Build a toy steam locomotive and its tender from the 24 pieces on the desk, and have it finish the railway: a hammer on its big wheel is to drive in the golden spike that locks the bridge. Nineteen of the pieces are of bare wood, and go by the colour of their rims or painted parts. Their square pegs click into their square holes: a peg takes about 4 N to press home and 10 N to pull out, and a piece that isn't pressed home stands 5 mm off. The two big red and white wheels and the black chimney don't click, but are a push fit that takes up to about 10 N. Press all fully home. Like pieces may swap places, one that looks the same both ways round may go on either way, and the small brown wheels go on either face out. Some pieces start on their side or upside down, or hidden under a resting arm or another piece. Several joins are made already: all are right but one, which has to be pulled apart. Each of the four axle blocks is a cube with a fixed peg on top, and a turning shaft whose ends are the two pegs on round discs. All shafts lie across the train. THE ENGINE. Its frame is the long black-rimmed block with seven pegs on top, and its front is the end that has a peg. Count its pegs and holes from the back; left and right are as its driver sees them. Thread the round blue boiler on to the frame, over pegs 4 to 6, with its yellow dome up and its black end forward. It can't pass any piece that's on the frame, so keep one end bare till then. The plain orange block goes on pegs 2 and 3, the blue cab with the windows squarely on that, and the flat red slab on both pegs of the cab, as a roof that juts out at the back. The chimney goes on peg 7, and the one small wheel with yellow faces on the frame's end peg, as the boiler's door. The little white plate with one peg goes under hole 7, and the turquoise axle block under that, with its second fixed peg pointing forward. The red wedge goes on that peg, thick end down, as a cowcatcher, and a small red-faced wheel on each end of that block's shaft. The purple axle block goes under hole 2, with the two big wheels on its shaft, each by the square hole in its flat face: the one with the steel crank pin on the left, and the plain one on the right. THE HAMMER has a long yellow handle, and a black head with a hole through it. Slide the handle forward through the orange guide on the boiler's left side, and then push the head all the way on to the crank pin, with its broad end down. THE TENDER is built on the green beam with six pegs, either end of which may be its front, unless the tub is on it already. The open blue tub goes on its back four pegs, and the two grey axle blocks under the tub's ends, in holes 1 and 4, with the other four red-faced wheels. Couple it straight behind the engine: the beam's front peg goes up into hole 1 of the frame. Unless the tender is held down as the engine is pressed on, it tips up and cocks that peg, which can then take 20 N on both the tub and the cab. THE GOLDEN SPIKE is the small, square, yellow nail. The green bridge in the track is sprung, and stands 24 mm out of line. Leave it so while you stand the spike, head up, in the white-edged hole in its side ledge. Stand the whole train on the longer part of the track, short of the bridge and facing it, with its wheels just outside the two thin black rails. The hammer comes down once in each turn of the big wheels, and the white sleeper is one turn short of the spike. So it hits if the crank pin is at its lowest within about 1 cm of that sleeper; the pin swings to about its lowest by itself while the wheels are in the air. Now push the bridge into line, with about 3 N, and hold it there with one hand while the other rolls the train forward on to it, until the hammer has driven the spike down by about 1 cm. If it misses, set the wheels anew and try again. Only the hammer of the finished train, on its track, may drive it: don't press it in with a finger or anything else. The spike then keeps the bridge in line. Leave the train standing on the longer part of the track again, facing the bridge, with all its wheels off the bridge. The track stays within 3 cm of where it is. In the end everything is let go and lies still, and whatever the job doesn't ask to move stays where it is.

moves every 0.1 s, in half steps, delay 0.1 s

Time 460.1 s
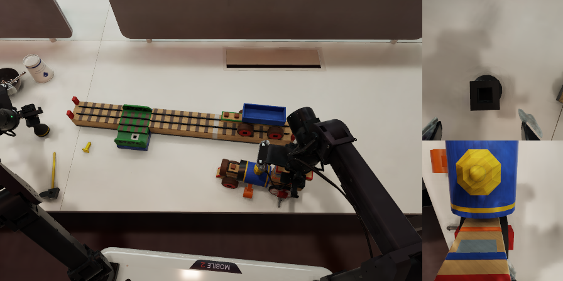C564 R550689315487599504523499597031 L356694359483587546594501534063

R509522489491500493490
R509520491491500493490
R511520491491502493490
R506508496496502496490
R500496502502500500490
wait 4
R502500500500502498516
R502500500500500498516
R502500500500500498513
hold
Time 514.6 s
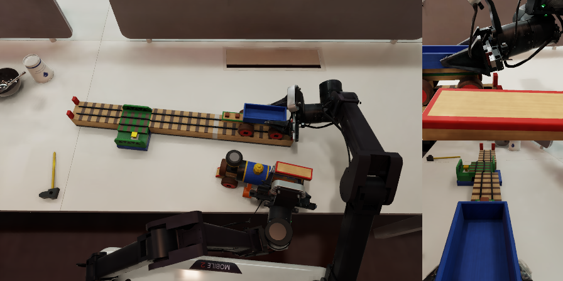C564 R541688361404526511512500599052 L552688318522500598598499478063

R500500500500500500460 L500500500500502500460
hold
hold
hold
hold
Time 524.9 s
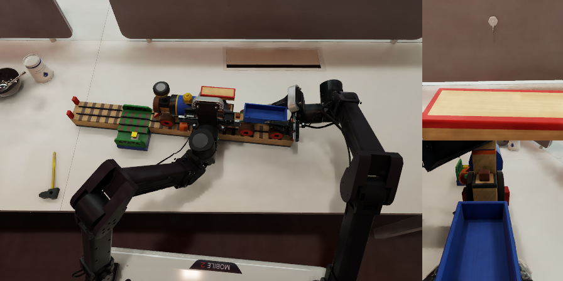C564 R541688361404526512512500599052 L501672369509498600600498491063

L502550498487502515490
L502552498485502515490
L502552498485502515490
L502552498485502515490
L502552498485502515490
L502532498491502509490
L504510500496502502490
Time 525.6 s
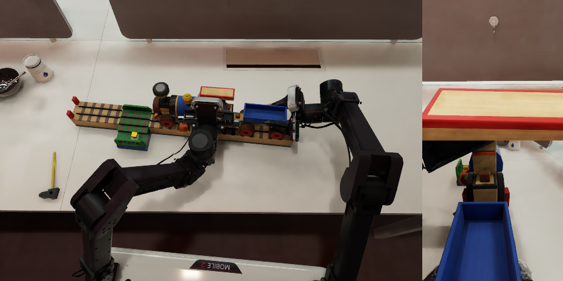C564 R541687361404526512512499599052 L501673369510498600600498490063

L502504500
hold
hold
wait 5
R502512502496500496490 L502508500500500504490
R504522500495500492490 L502518500498500506490
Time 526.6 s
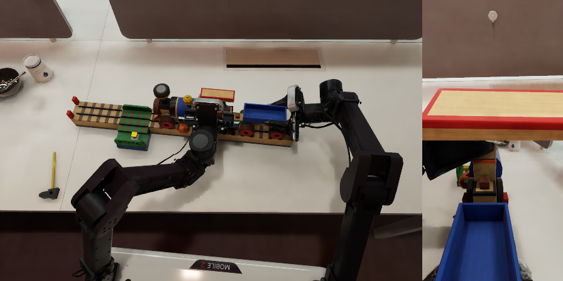C564 R541687361404526511512500599052 L501675369510500600600499490063

R506528500493502490490 L502524498497500508490
R508536499493502488490 L500530498495500510490
R508536499493502488490 L498536496491500513490
R508538497493502486490 L496546496489500515490
R508536499493502486490 L496548496489500517490
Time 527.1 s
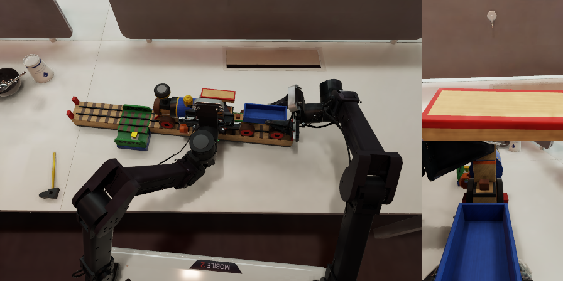C564 R541687361404526511511499599052 L502675369510499599599500490063

R508536499493502486490 L496550494487500517490
R508536499493502486490 L496548494487500517490
R508536499493502486490 L496548496487500517490
R504516500496502494490 L498522498495500508490
R498494502500500500490 L500494502502500498490
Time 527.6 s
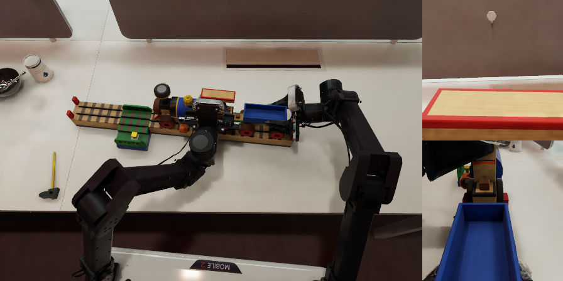C564 R541687361404526511511500599052 L502675369510499599599500490063

R498496502
hold
hold
hold
R502514500498502496490 L500520500496500506490
R504526502495502492490 L500538500491500511490
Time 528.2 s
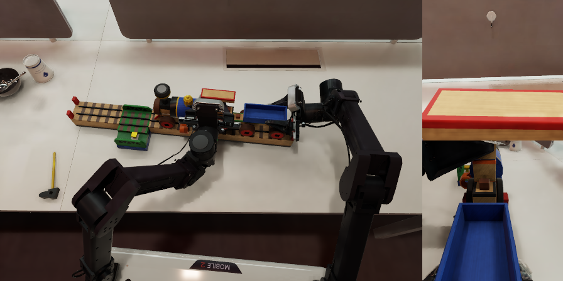C564 R541687361404526511511500599052 L502675369510499599599500490063

R508544501491504485490 L498562498483500519490
R512562499488504477490 L498586496478500526490
R514572499486506473490 L496598494474500530490
R516580499486506469490 L493610492470498534490
R516578499486506469490 L493608492470500532490
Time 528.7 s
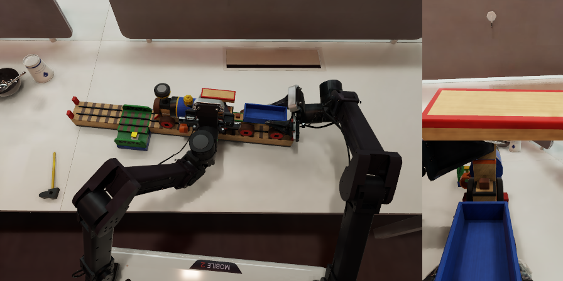C564 R541688361404525511511500599052 L502675369510499599599500490063

R516576499486506469490 L493606492472500532490
R510546499493504480490 L498564494483500519490
R504516502497502490490 L500524498494500506490
R500506502500500494490 L500508498498500502490
R498496500502500500490 L500496498502500498490
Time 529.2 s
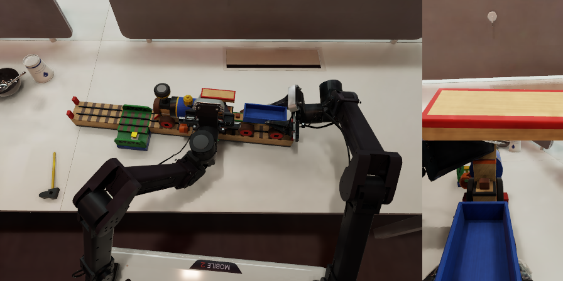C564 R541688361404525511511500599052 L501675369510499600600501490063

hold
hold
hold
hold
L502502498500502498515
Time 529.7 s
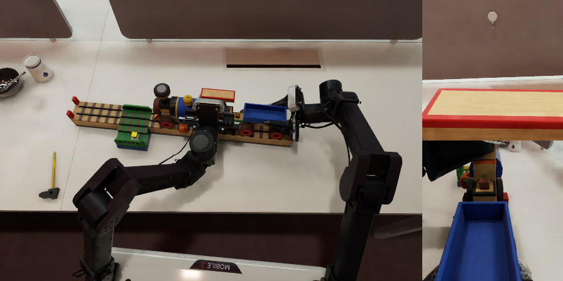C564 R541688361404525511512500599052 L501675369510499600600500490063

L502500500500502498515
L502500500500502498513
L494504500
L492506503
L492504503
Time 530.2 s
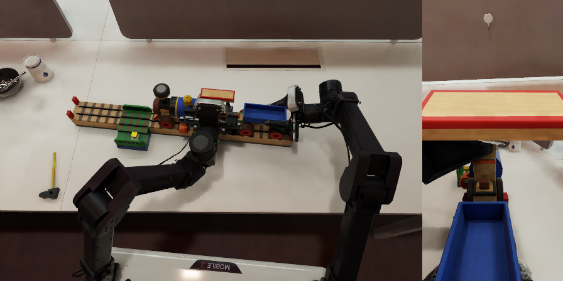C564 R541688361404525511512500599052 L502675368512498599599500488076

L494504502
L494504502
hold
hold
hold
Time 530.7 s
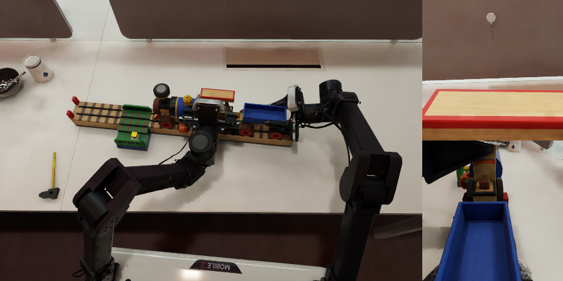C564 R541688361404525511512500599052 L502675369511498599599500489076

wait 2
L498502476
L497502456
L496496438500500500500
L493486432
L471490438500494504500
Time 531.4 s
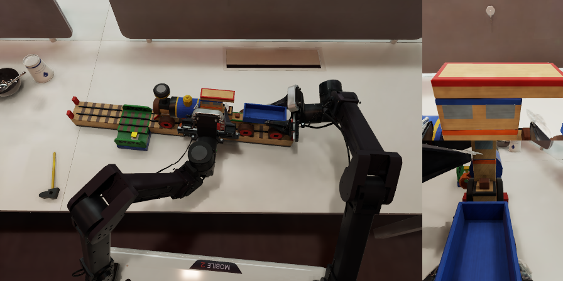C564 R541688361404525511512500599052 L501677360511501599599501489076

L454494443497490510500
L463492467497492508500
L455494483493490513500
L439502490489488519500
L427502493487486521500
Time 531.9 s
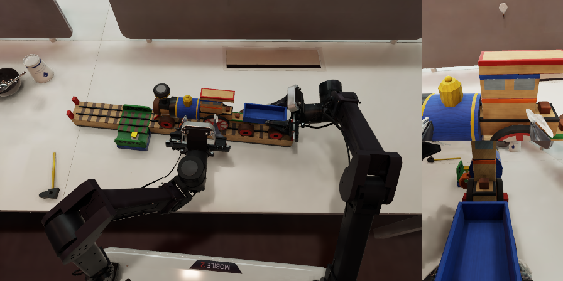C564 R541688361404525511512500599052 L491676351505504600600507495076

L426504501487486519500
L426504507485486519500
L422506510485486517500
L448504506489490513500
L449506510489492511500
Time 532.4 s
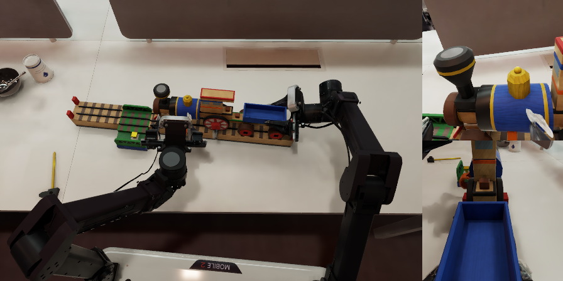C564 R541688361404525511512500599052 L473676352490514599598520507076

L441504514487490509500
L425502517485486509500
L451502512488492507500
L453502513488492503500
L443502518488490501500
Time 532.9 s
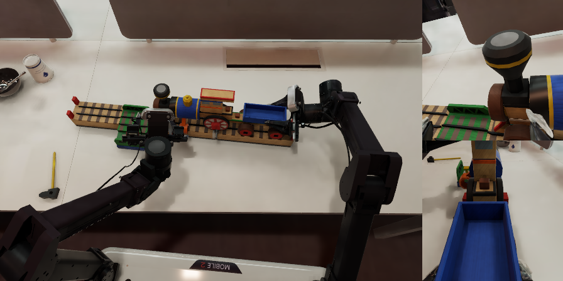C564 R541688361404525511512500599052 L459677355480523595595528513076

L427502519486486499500
L449502514490492499500
L453504511488494497500
L443506514486490495500
L427506517485486493500
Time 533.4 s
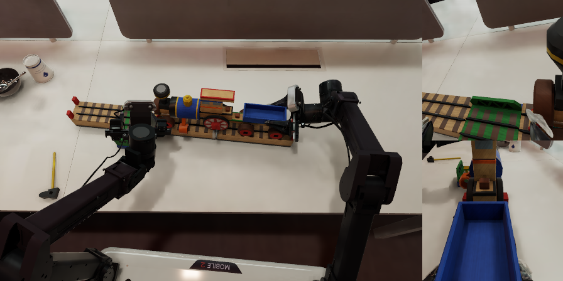C564 R541688361404525511512500599052 L444679358472533590594530518076

L451504512490490495500
L453508509487492493500
L443512510485490489500
L427518511483486487500
L454516507487490491500
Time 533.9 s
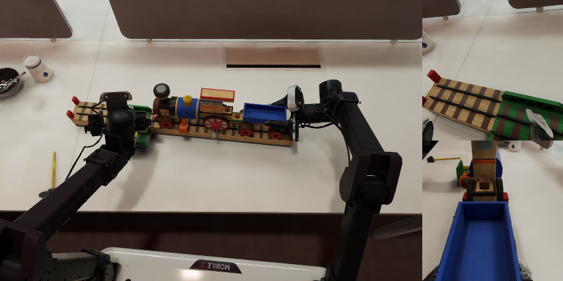C564 R541688361404525511512500599052 L426681361464546581593526527076

L456518505487490489500
L444520504485488485500
L432520503483484485500
L436526499483484483500
L435530495482484479500
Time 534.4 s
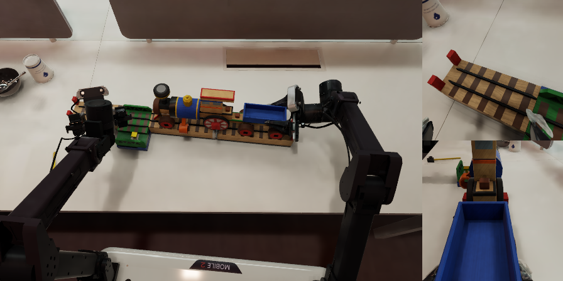C564 R541688361404525511512500599052 L414686361460557572592521534076

L443526494485486481500
L445526490484484479500
L445530488482484477500
L453526487485486481500
L455528483484484479500
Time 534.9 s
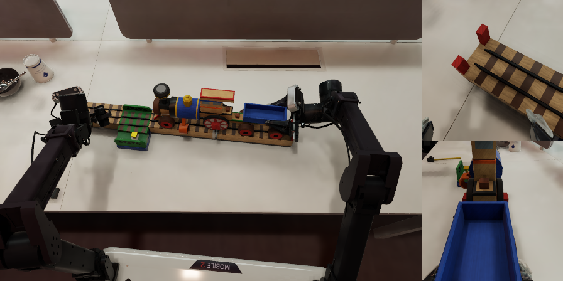C564 R541688361404525511512500599052 L399692359461572557588512545076

L452532479484482475500
L461526483489484481500
L462528477487482481500
L458530475486480475500
L464520479489484483500
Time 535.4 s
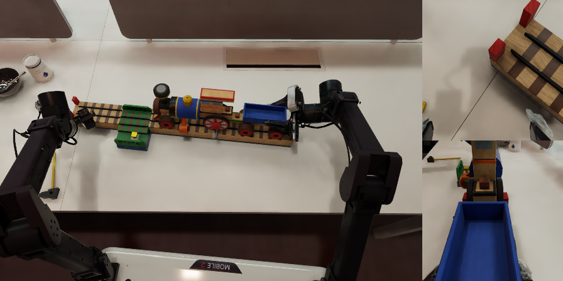C564 R541688361404525511512500599052 L389699355466584543583504556076

L468524474489484481500
L468526472488482475500
L455534459484474469500
L458534453482472467500
L468530452484472467500
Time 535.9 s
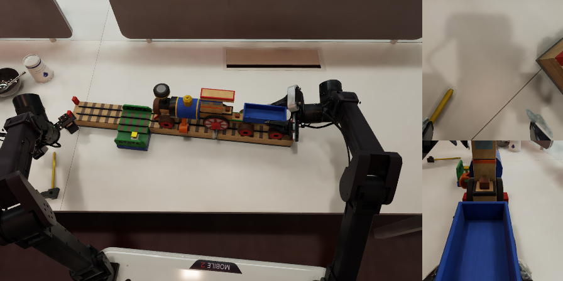C564 R541688361404525511512500599052 L378705347476593529571497570076

L472528452486472469500
L474526450486472469500
L478524449486472467500
L482522449486472467500
L486520449486472467500
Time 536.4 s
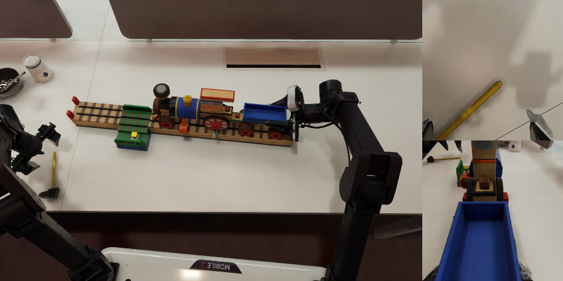C564 R541688361404525511512500599052 L370711336494599514551491586076

L490514449488470467500
L492512448488470467500
L496508448488470467500
L500506448487470465500
L502500450487468465500
